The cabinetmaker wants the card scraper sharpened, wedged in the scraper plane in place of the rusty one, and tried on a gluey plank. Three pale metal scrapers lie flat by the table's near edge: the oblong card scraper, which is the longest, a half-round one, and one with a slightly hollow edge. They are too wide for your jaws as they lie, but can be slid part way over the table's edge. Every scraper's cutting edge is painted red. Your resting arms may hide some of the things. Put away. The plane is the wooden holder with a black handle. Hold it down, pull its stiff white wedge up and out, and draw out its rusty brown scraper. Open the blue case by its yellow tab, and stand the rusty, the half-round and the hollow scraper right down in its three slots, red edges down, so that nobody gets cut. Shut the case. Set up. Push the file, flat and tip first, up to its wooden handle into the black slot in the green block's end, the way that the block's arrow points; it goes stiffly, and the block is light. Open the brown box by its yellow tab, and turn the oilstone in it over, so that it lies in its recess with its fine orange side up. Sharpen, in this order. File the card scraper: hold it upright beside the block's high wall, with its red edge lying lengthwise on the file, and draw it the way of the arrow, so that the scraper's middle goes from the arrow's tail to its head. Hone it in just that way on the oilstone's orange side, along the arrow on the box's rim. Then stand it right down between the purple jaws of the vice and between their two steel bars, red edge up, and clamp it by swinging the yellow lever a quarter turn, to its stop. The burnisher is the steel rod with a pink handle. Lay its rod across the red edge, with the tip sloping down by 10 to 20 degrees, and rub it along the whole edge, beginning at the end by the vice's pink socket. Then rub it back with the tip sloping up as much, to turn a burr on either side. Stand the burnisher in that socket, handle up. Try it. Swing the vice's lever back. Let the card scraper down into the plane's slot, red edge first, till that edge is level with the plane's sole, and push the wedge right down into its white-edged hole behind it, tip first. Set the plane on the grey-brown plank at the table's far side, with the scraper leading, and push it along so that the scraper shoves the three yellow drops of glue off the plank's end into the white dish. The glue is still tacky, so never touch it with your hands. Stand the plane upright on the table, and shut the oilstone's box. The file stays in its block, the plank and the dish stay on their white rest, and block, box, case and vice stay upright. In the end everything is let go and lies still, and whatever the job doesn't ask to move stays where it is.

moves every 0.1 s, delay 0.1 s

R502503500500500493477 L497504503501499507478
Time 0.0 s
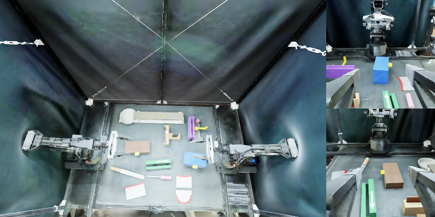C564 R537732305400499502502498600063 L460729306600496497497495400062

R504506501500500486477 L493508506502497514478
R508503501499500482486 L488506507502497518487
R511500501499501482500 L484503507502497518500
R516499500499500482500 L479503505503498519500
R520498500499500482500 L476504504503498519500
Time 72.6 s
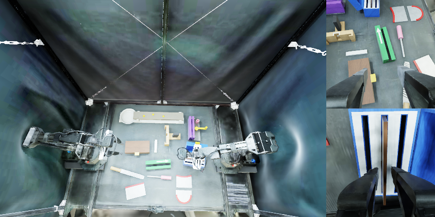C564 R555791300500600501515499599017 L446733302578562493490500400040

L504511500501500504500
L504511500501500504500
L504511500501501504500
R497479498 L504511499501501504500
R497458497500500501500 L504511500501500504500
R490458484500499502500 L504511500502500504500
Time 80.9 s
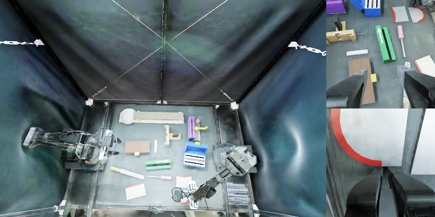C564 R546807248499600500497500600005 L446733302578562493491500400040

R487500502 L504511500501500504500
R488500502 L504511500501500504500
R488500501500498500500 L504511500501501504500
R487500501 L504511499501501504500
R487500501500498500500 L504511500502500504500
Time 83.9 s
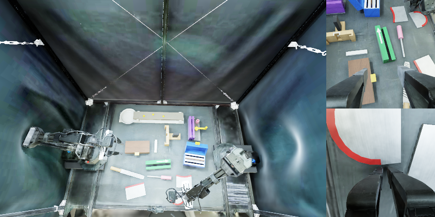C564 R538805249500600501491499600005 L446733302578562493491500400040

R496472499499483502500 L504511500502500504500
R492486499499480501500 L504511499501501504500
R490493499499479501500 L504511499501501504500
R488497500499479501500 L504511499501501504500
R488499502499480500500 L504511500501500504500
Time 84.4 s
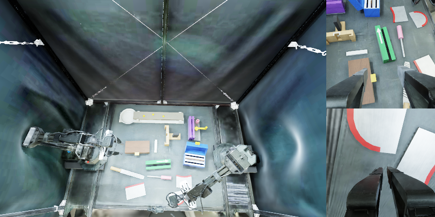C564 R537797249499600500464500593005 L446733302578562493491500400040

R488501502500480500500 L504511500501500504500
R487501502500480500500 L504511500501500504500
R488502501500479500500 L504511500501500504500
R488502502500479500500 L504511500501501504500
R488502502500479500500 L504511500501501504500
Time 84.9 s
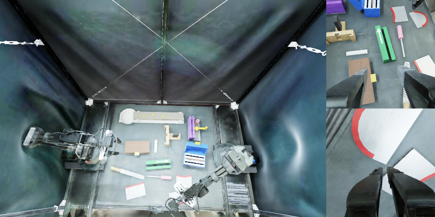C564 R532797249499600499435500576005 L446733302578562493491500400040

R488501501500480500500 L504511500502500504500
R487502502500480500500 L504511500501500504500
R487502502500480500500 L504511499501501504500
R487502502500480500500 L504511499501501504500
R487502502500480500500 L504511500501500504500
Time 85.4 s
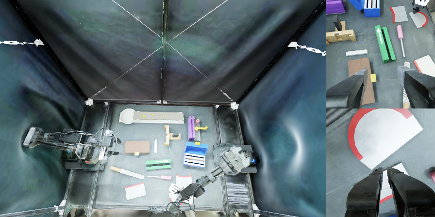C564 R527799250499600499413500549005 L446733302578562493491500400040

R488502502500479499500 L504511500501500504500
R488502502500479499500 L504511500501500504500
R488502502499480500500 L504511500501501504500
R488502502499480500500 L504511500501501504500
R492501501499488500500 L504511500501500504500
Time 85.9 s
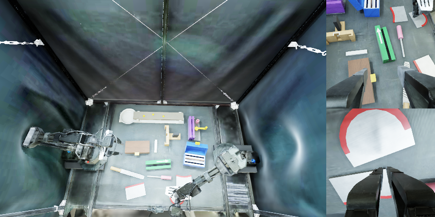C564 R522800251500600499401500517005 L446733302578562493490500400040

R493500500499489500500 L504511500502500504500
R493501500500487500500 L504511500502500504500
R492501500500488500500 L504511499501501504500
R492501501500487500500 L504511499501501504500
R492501502500486499500 L504511499501501504500
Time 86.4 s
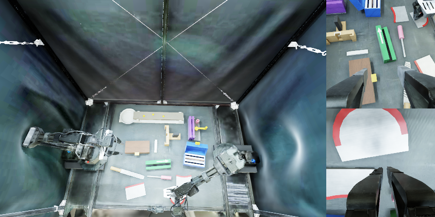C564 R519800251500600499400500496005 L446733302578562493491501400040

R493501502500487499500 L504511499501501504500
R495500501499493500500 L504511499501501504500
R498500500 L504511500501500504500
L504511500501500504500
L504511500501500504500
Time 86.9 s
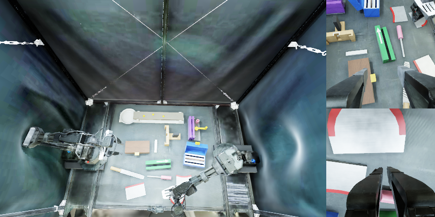C564 R517801252500600499402500482005 L446733302578562493490500400040

L504511500501500504500
L504511500501500504500
L504511499501501504500
L504511499501501504500
L504511500501500504500
L504511500502500504500
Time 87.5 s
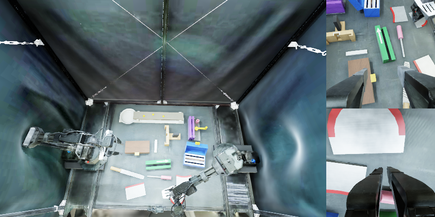C564 R517801252500600499402500482005 L446733302578562493491500400040

L504511500502501504500
L504511499501501504500
L504511499501501504500
L504511500501500504500
L504511500501500504500
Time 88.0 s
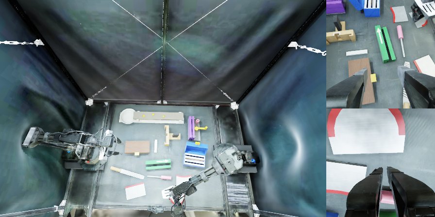C564 R517801252500600499402500482005 L446733302578562493491500400040

R499505501 L504511500501501504500
R500509500 L504511500501501504500
R500512502 L504511500501500504500
R501510502 L504511500501500504500
R502510502 L504511500501500504500
R502511503 L504511499501501504500
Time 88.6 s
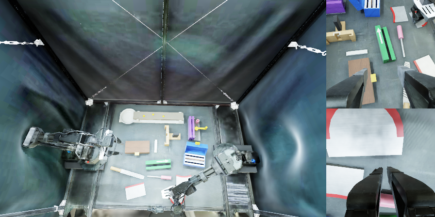C564 R516803252499600498402499482005 L446733302578562493491500400040

R503513503 L504511499501501504500
R503513503 L504511500502501504500
R503511502 L504511500502500504500
R502508502 L504511500502500504500
R502505502 L504511499501501504500
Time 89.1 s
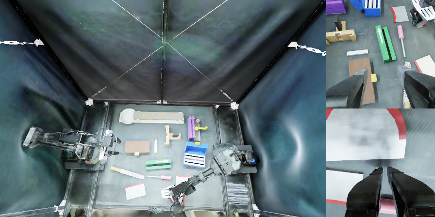C564 R516806252499600498402499482005 L446733302578562493491501400040

R502503502 L504511499501501504500
R502503502 L504511499501501504500
R502503502 L504511500501500504500
R502503502 L504511500501500504500
R502503502 L504511500501501504500
R503503501 L504511499501501504500
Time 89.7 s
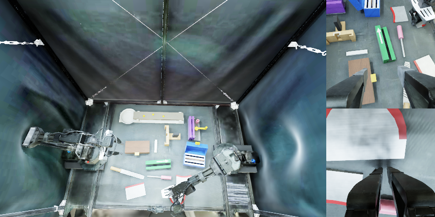C564 R516806253499600498402499482005 L446733302578562493491500400040

R502502501 L504511500501500504500
R502502500 L504511500501500504500
L504511500501500504500
L504511500501501504500
L504511500501501504500
R501501497 L504511500501500504500
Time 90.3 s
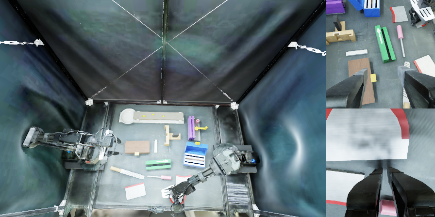C564 R516807253500600498402500482005 L446733302578562493490500400040

R501500493 L504511500501500504500
R501499488500497500500 L504511500501500504500
R501499485500496500500 L504511499501501504500
R501499484500495500500 L504511499501500504500
R502499483500494500500 L504511499501500504500
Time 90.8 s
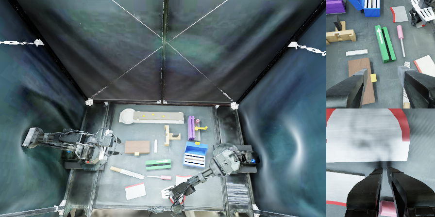C564 R516807252501600499402501481005 L446733302578562493491500400040

R501499484499494500500 L504511499502501504500
R501499483499493501500 L504511499502501504500
R501499483499493501500 L504511499501501504500
R501499483500494501500 L504511499501501504500
R501498486499496501500 L504511499501501504500
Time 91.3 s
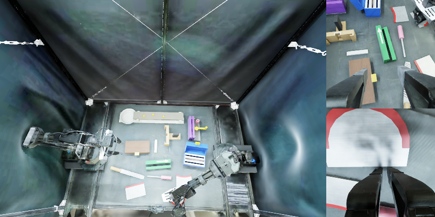C564 R517807248501600499403501474005 L446733302578562493491500400040

R501499489 L504511500501500504500
R500499491 L504511499501501504500
R500499491 L504511499501501504500
R500499491 L504511500501501504500
R500499491 L504511500502500504500
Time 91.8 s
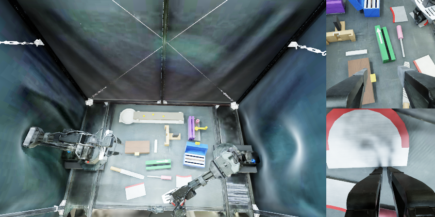C564 R517807247501600499404501472005 L446733302578562493490500400040

R501499493 L504511501502500504500
R501499495 L504511500501501504500
R500499497 L504511499501501504500
R500499498 L504511500501500504500
R500499497 L504511500501500504500
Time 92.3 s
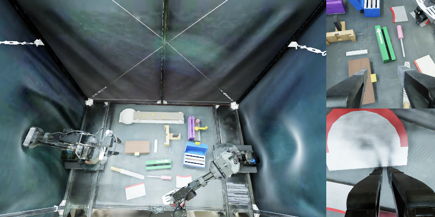C564 R517807246500600499404500472005 L446733302578562493490501400040

R500499498 L504511499501500504500
R500499497 L504511499501500504500
R500499498 L504511499501501504500
R500499497 L504511499501501504500
R500499497 L504511499501501504500
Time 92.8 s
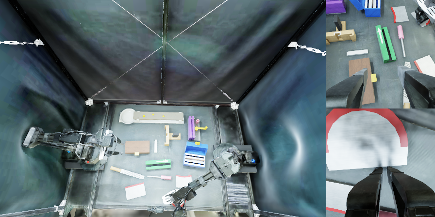C564 R517807246500600499404500472005 L446733302578562493491500400040

R500499498 L504511499501501504500
R500499497 L504511500501501504500
R500499498 L504511500501500504500
R500499497 L504511501501500504500
R500499497 L504511500501500504500
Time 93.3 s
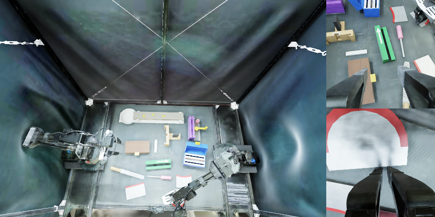C564 R517807246500600499404500472005 L446733302578562493491500400040

R500499497 L504511500502501504500
R500499497 L504511500502500504500
R498485501500499500540 L504511499501500504500
R497470505500499500540 L504511499501501504500
R500473506500498501537 L504511499501501504500
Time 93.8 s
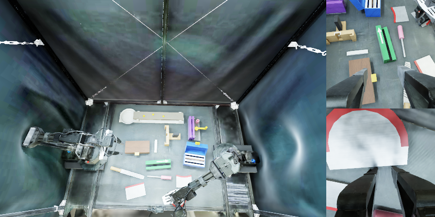C564 R518806246502600499404501471027 L446733302578562493491500400040

R500480506499498502518 L504511499501501504500
R502490506499498502507 L504511500501500504500
R505495507 L504511500501500504500
R506496508500498501500 L504511500501501504500
R504495506 L504511500501501504500
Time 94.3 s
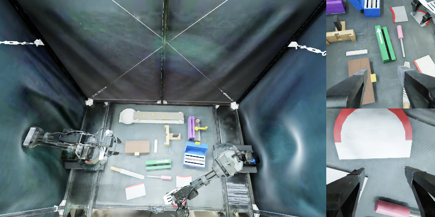C564 R519802247501600499406501467054 L446733302578562493491500400040

R501495505 L504511500501500504500
R500494504 L504511500502500504500
R499494504 L504511499501500504500
R499493504 L504511499501501504500
R499493504 L504511499501501504500
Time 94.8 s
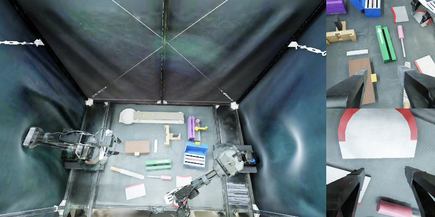C564 R520803248502600499406501466054 L446733302578562493491500400040

R499494504 L504511499501501504500
R499494504 L504511500501500504500
R499494504 L504511500501500504500
R500496503 L504511500501501504500
R499498503 L504511499501501504500
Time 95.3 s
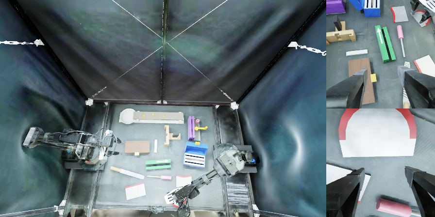C564 R520802248501600499406500466054 L446733302578562493491500400040

R499499503 L504511500502500504500
R499499502 L504511501502500504500
R499499502 L504511499501501504500
R499499502 L504511499501501504500
R499499502 L504511500501501504500
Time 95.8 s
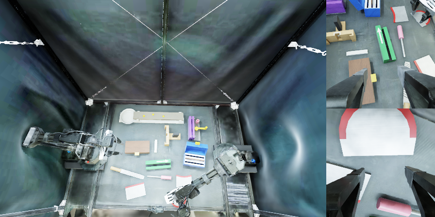C564 R520801248501600499406500466054 L446733302578562493491500400040

R499499502 L504511500501500504500
L504511501501500504500
L504511500501500504500
L504511500501500504500
R500504501 L504511500502501504500
R499508502 L504511500501501504500
R500511501 L504511499501500504500
R500509501 L504511500501500504500
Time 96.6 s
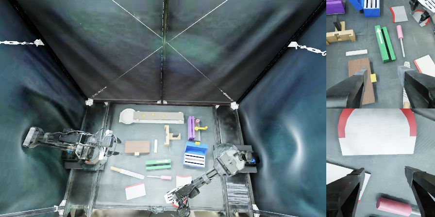C564 R520802248500600499406499466054 L446733302578562493490500400040

R501511502 L504511500501500504500
R501514502 L504511499501501504500
R501515503 L504511499501501504500
R501516502 L504511499501501504500
R502514502 L504511500502501504500
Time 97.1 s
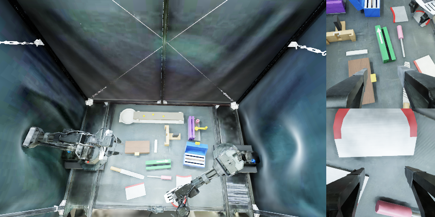C564 R519804249499600498406499466054 L446733302578562493491500400040

R502510501 L504511500502500504500
R502508501 L504511500502501504500
R502508501 L504511499501501504500
R502508501 L504511499501501504500
R502508501 L504511500501500504500
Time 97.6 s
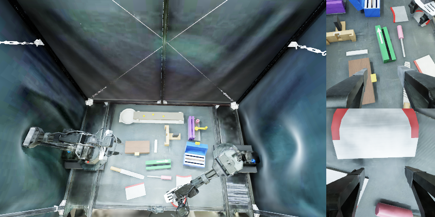C564 R519805249499600498406499466054 L446733302578562493491500400040

R502508502 L504511500501500504500
R502507502 L504511500501500504500
R502507502 L504511499501501504500
R502507501 L504511499501501504500
R502507501 L504511500501500504500
R502507501 L504511500502500504500
R502507501 L504511500501500504500
R502507501 L504511499501501504500
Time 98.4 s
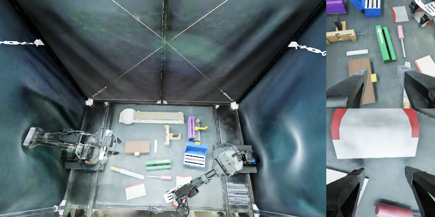C564 R519806249499600498406499466054 L446733302578562493491500400040

R502505501 L504511499501501504500
R501503500 L504511500501501504500
R501503500 L504511500501501504500
R501503500 L504511501502500504500
R501502500 L504511500502500504500
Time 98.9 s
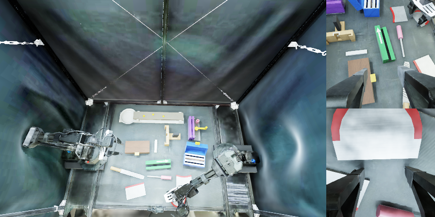C564 R520806249500600499406500466054 L446733302578562493491500400040

R501502500 L504511499501500504500
L504511499501501504500
L504511499501501504500
L504511499501501504500
L504511500501501504500
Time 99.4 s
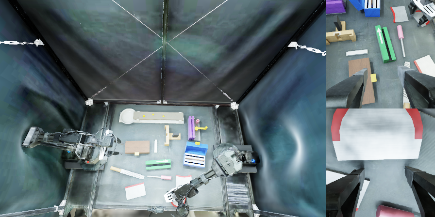C564 R520807249500600499406500466054 L446733302578562493491500400040

L504511500501501504500
R502501496 L504511501501500504500
R502499492 L504511500502500504500
R505499487 L504511500502500504500
R507499480500501500500 L504511499501501504500
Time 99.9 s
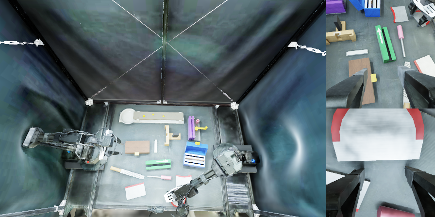C564 R520807249501600499406500466054 L446733302578562493491501400040

R508499474 L504511499501501504500
R508499474 L504511499501501504500
R506498479 L504511500501500504500
R504498481 L504511500501500504500
R503498483 L504511500501500504500
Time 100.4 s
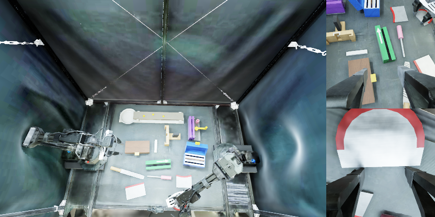C564 R523807243501600500406501467054 L446733302578562493490500400040

R503498483499498500500 L504511500501500504500
R503498483499497501500 L504511500501500504500
R502498484499497501500 L504511500501500504500
R502498484499497501500 L504511499501501504500
R501498486 L504511499501501504500
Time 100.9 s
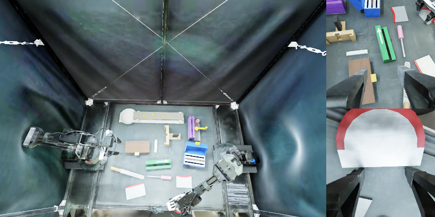C564 R524807239501600500406501465054 L446733302578562493491500400040

R501498488 L504511499501501504500
R501498491 L504511500501500504500
R501498492 L504511500501500504500
R500498493 L504511500501500504500
R500498493 L504511500501500504500
R501498493 L504511500501500504500
R501498492 L504511500501501504500
R500498493 L504511500501501504500
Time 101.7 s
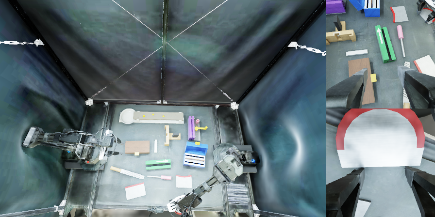C564 R524807238501600500407501464054 L446733302578562493491500400040

R501498493 L504511500501500504500
R501498493 L504511500501500504500
R500498493 L504511500501500504500
R501498492 L504511499501501504500
R501498493 L504511499501501504500
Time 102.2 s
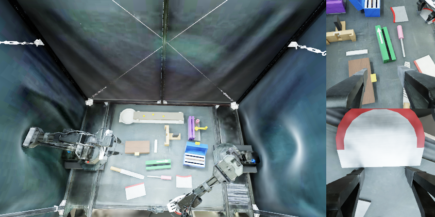C564 R524807238501600500407501464054 L446733302578562493491500400040

R501497491 L504511499502501504500
R501497490 L504511499502501504500
R502497490 L504511500501500504500
R501497491 L504511499501500504500
R500497493 L504511499501500504500
R500497494 L504511499501501504500
R500497494 L504511499501501504500
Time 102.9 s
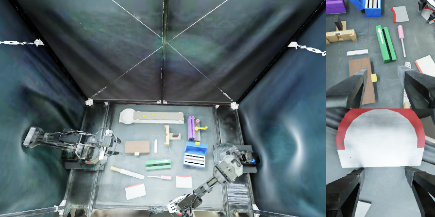C564 R524807237501600500407501464054 L446733302578562493491501400040

R500497494 L504511499501501504500
R500497494 L504511500501501504500
R499497494 L504511500501501504500
R499498496 L504511500501500504500
R499499498 L504511500501500504500
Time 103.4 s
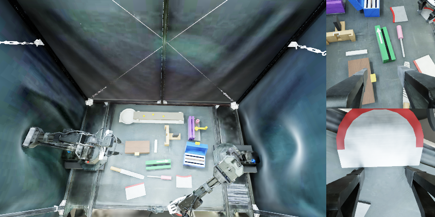C564 R524807235501600500407500464054 L446733302578562493490500400040

L504511499502501504500
L504511499501501504500
L504511499501501504500
L504511499501500504500
L504511499501501504500
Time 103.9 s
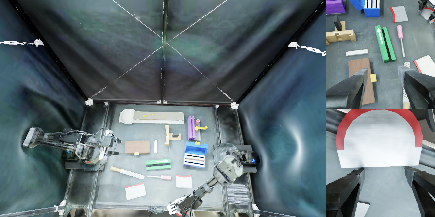C564 R524807235500600500407500464054 L446733302578562493491500400040

L504511499501501504500
L504511499501501504500
L504511500502500504500
L504511500502500504500
L504511499501501504500
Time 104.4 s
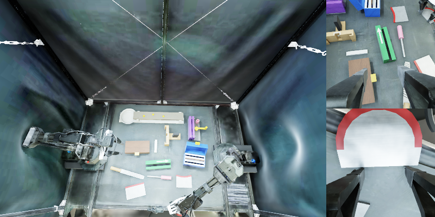C564 R524806235500600499407500464054 L446733302578562493491500400040

L504511499501501504500
L504511499501501504500
L504511500501500504500
L504511501501500504500
R498481505500500500496 L504511500501500504500
R497462509 L504511500501500504500
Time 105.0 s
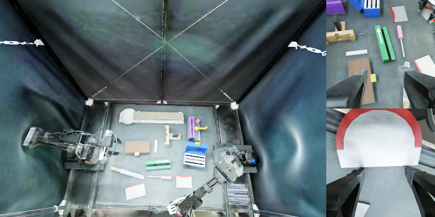C564 R524806235501600500407501464053 L446733302578562493491500400040

R495449510501501501500 L504511500501501504500
R493445509502503503500 L504511500501501504500
R495466510509506505500 L504511500502500504500
R497486510514509507500 L504511500502500504500
R500502508517509508500 L504511499501501504500
